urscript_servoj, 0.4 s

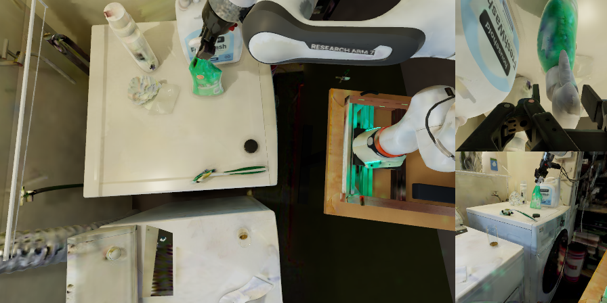R joints 11 12 -25 -93 14 130 -19, 722 -121 303, 43 1 -90, -2 100 0, 50. Camera 598 254 836, 2 -17 -99, -99 -13 0
servoj([0.1999, 0.2054, -0.4430, -1.6194, 0.2472, 2.2754, -0.3400])
rq_move(110)

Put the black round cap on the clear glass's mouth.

servoj([0.1990, 0.1720, -0.4494, -1.5753, 0.2239, 2.2028, -0.3267])
rq_move(62)
